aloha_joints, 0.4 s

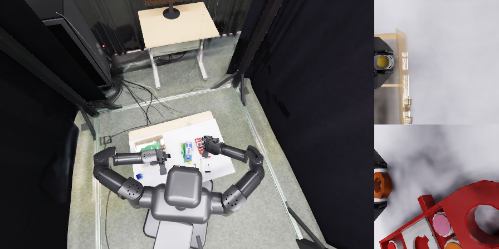R joints -69 -47 108 -106 58 4 61, 477 -180 38, 53 -9 -84, 16 99 0, 43. L joints -65 65 -108 -137 -39 7 -73, 259 187 50, 7 3 -100, -30 95 1, 20. Camera 66 -6 1294, 38 2 -92, 8 -100 2
[-1.132, 1.142, -1.879, -2.384, -0.685, 0.127, -1.280, 0.19, -1.211, -0.813, 1.881, -1.857, 1.014, 0.064, 1.057, 0.41]

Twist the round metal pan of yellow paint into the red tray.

[-1.132, 1.142, -1.879, -2.384, -0.685, 0.127, -1.280, 0.12, -1.215, -0.813, 1.879, -1.857, 1.002, 0.055, 1.058, 0.44]
